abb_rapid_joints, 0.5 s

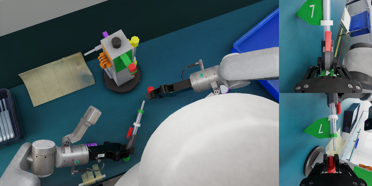R joints 79 62 -125 -116 -40 -11 -10, 302 -43 105, 18 87 -47, 5 47 88, 15. L joints -4 64 46 -111 -62 38 -43, 186 84 53, -19 -86 -48, -61 -28 74, 24. Camera 86 84 1034, 25 -10 -96, -37 -93 0
T_ROB_R: MoveAbsJ [79.5,62.0,-125.3,-115.8,-40.4,-11.3,-10.0], vmax, fine, tool0;
T_ROB_R: g_MoveTo 15.0;
T_ROB_L: MoveAbsJ [-3.7,64.5,45.6,-110.7,-61.6,37.6,-43.0], vmax, fine, tool0;
T_ROB_L: g_MoveTo 23.7;

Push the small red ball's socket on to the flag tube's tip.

T_ROB_R: MoveAbsJ [81.4,58.2,-124.4,-113.3,-39.5,-16.5,-9.0], vmax, fine, tool0;
T_ROB_R: g_MoveTo 0.0;
T_ROB_L: g_MoveTo 0.0;
